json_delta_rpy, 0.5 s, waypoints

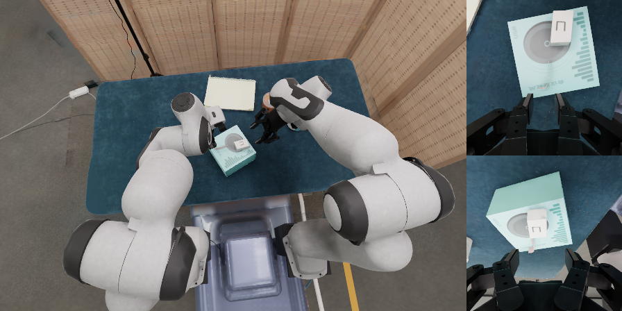R 412 -69 214, -14 62 -77, -98 -22 0, 58. L 403 111 206, 6 -16 -99, -95 -31 0, 28. Camera -2 40 1146, 33 -1 -94, -6 -100 -1

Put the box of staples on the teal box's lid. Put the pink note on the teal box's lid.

{"done": true}
